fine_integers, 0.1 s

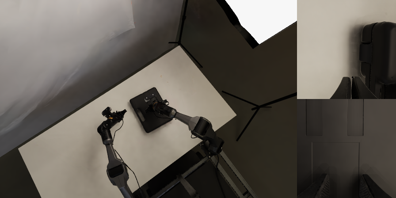R 444 -151 75, 29 -5 -96, -13 -99 1, 25. L 525 56 86, 22 -60 -77, -7 -80 60, 0. Camera 245 38 1342, 20 -14 -97, -58 -81 0
44357,-15130,7481,30702,-2051,4598,2508,52536,5591,8616,24784,-1,3101,0

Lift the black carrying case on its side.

42161,-8471,11332,30746,-2151,4877,2490,53275,8295,10138,24851,36,3522,0
